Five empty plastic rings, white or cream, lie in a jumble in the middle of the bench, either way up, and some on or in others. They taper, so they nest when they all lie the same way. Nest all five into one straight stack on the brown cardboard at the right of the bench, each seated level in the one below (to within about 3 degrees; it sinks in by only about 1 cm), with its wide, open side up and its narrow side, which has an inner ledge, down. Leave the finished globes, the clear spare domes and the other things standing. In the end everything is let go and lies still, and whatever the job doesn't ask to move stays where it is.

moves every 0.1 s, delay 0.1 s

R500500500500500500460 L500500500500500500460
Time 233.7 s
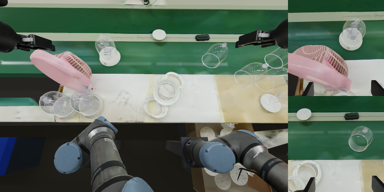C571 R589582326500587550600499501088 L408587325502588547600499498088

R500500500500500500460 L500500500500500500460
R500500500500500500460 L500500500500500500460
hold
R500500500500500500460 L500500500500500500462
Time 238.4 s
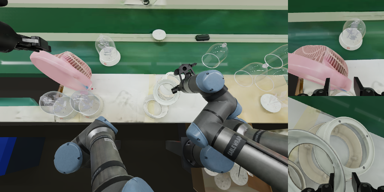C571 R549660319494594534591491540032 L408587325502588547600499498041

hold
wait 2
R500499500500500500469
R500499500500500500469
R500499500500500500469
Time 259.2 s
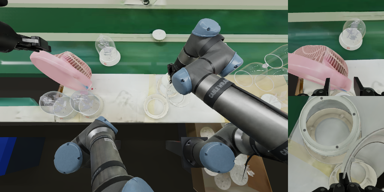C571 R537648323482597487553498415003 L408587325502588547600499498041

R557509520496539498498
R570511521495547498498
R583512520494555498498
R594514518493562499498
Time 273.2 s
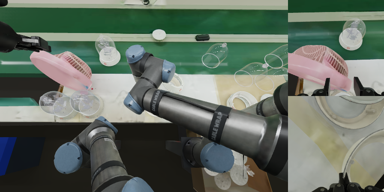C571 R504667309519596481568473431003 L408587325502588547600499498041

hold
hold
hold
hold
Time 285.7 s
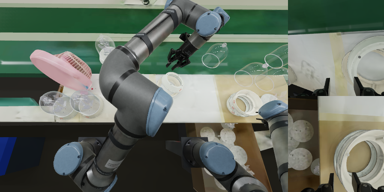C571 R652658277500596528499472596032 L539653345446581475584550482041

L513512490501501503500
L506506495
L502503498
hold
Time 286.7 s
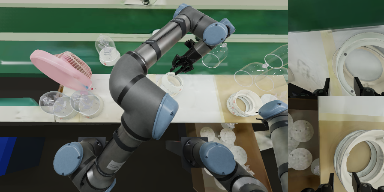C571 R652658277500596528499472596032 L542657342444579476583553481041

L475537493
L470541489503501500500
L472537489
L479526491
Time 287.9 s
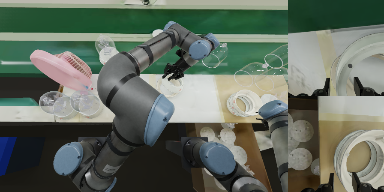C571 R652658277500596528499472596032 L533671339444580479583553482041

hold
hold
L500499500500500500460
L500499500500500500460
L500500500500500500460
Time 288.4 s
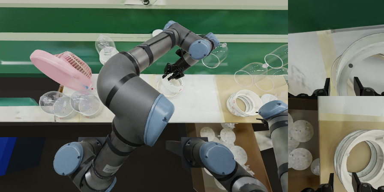C571 R652658277500596528499472596032 L533670339444580479583553482041

hold
L500500500500500500470
L500500500500500500482
L500500500500500500482
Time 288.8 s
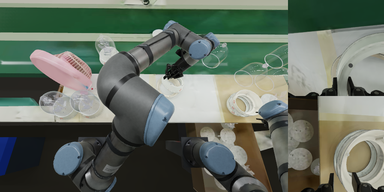C571 R652658277501596528499472596032 L533670339444580479583553482019

L500500500500500500482
L501484500
L501455500
L500439500
L500446499
L500461499
L500477499
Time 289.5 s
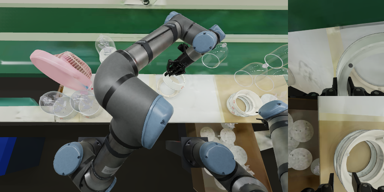C571 R652658277501596528499472596032 L533659339444580479583553482019

L500489499
L500495499
L500498500
hold
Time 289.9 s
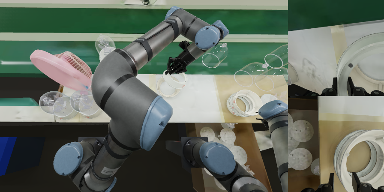C571 R652658277501596528499472596032 L533655339444580479583553482019

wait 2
L501501500
L504504500501499498490
L509508500502498495490
L516512501503496491490
L523517501504493488490
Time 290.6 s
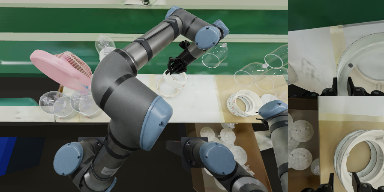C571 R652658277501596528499472596032 L534656339446581479584551483019

L531520502505491484490
L538522504506490481490
L545523505507488477490
L552523507508488474490
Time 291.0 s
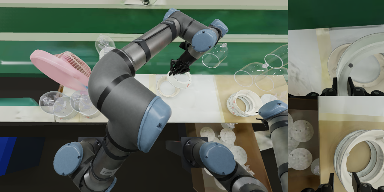C571 R652658277501596528499472596032 L540660339457588479590542490019

L558520508508487471490
L563516510509487468490
L567510511509487466490
L570503511509488463490
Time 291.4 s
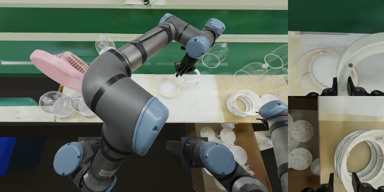C571 R652658277501596528499472596032 L554665341481596482598520502019

L571495510508489461490
L571486508508490460490
L570477506508492459490
L567467503508494458490
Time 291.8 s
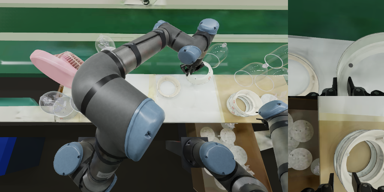C571 R652658277501596528499472596032 L573664344518598490598484513019

L562458498508496458490
L556450493507498458490
L549443487507501458490
L541438481507503459490
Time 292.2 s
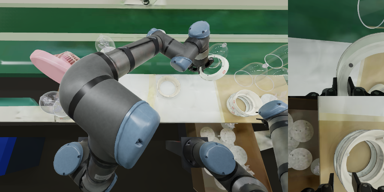C571 R652658277501596528499472596032 L587656344547588496588454515019

L533434474507505461490
L525432468508506463490
L517433463508508465490
L509435459508509467490
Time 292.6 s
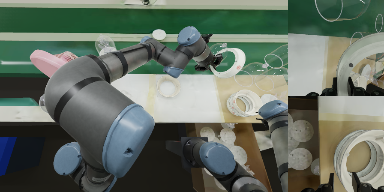C571 R652658277501596528499472596032 L596640339573568499568427509019

L503438456508510470490
L497443454507510473490
L493448454507510476490
L491455455506510479490
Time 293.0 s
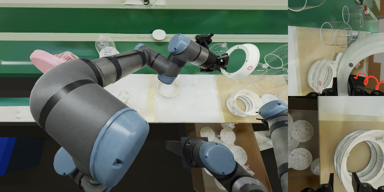C571 R652658277501596528499472596032 L598625329588547497547412499019

L489462458506509482490
L489469463505508485490
L490476470504507488490
L492483478503505492490
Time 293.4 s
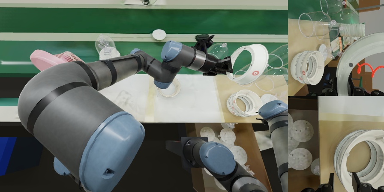C571 R652658277501596528499472596032 L596614318594532491531405491019

L494490486502503495490
L496495492501502497490
L498498496
L499499498
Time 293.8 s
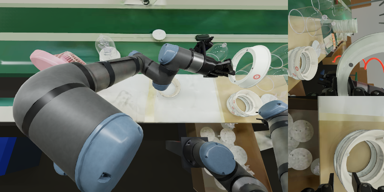C571 R652658277501596528499472596032 L594612314595528489526404488019

hold
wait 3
R499500501499500501500
R498499502499501503500
R495497504498503506500
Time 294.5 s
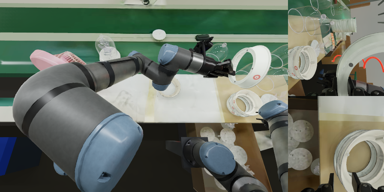C571 R652658277500596527499473596032 L594611314596527489526404488019

R491494507498505510500
R486491510497507514500
R482487513496509518500
R477483515494512521500
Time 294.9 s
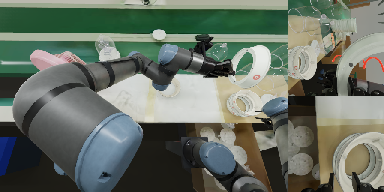C571 R650656279493596526505475597032 L594611314596527489526404488019

R473478517493514525500
R470472518491516527500
R466466519489518530500
R464459520487520532500
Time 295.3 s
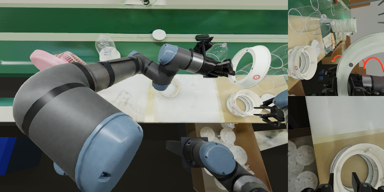C571 R644651283476595522521484596032 L594612314596527489526404488019

R461453520484522534500
R460446521482523535500
R459439521479524536500
R459433522477525536500
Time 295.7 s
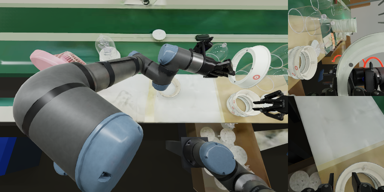C571 R636641287456588517538501592032 L594612314596527489526404488019

R459427522475526536500
R461423522473526536500
R463419523471526535500
R466417523470526534500
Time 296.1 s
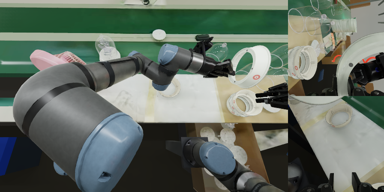C571 R626624292434574512551533579032 L594612314596527489526404488019

R469416524469525533500
R472417524468524532500
R475419524468522530500
R478422524469521528500
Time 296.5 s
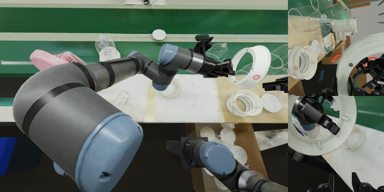C571 R618604298418556511552565556032 L594612314596527489526404488019

R481426523470519526500
R484432522472517523500
R487439521474515521500
R490447519477513518500
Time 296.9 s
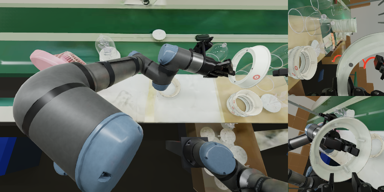C571 R613586303409540513542586529032 L594612314596527489526404488019

R492456516480511515500
R494465513484509512500
R496475510488506509500
R498484507492504506500
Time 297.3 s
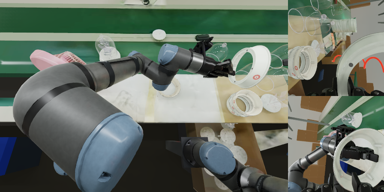C571 R611575307406530516532594510032 L594612314596527489526404488019

R499491504496502503500
R500496502498501502500
R500498501
hold
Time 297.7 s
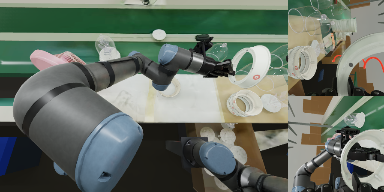C571 R610572308405527517528596504032 L594612314596527489526404488019

hold
R490504504
R468511508
R445518510
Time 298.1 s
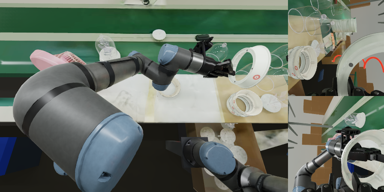C571 R610572309405527517528596504032 L594612314596527489526404488019

R439519508
R451515505
R467510502
R481505501
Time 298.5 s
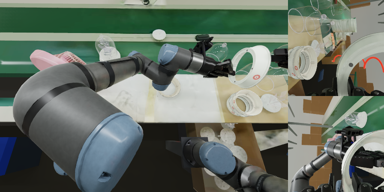C571 R596576311405527517528596504032 L594612314596527489526404488019

R491503500
R495501500
R498501500
hold
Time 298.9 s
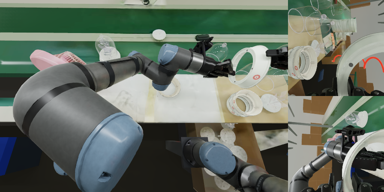C571 R594577311405527517528596504032 L594612314596527489526404488019

hold
hold
hold
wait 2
R501499500500500499469
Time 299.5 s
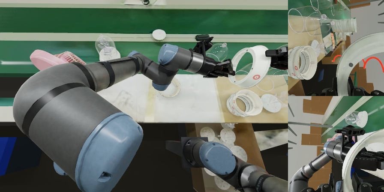C571 R594577311405527517528596504032 L594612314596527489526404488019

R501500500500500499469
R500500500500500500469
hold
R500499500500500500481
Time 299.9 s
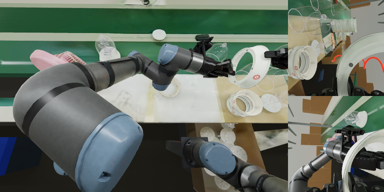C571 R594577311405527517529596504012 L594612314596527489526404488019

R499499500
hold
hold
L500501500500500500522
L500501500500500500522
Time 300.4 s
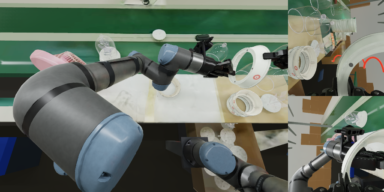C571 R594577311405527517529596504004 L594611314596527489526404488019

L500501500500500500522
L500501501500500500522
L500501500500500500520
hold
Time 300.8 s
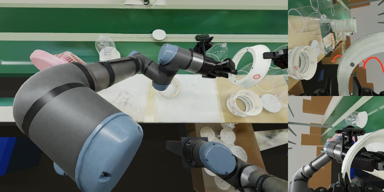C571 R594576311405527517528596505004 L594611314596527489526404488039

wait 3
L488497502
L468491504
L457487505
L462487504
